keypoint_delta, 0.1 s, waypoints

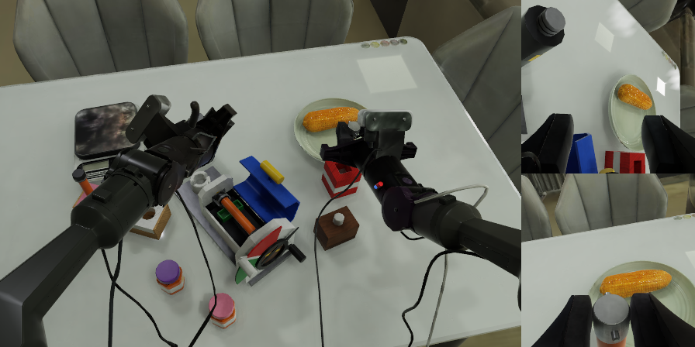R 161 561 492, -19 32 93, 98 15 15, 23. L -77 535 457, 28 56 78, 66 -70 27, 43. Camera 743, 0 82 58, 100 0 0

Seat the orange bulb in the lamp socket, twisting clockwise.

R486494466509472507452488495 L516458474536525464578533412
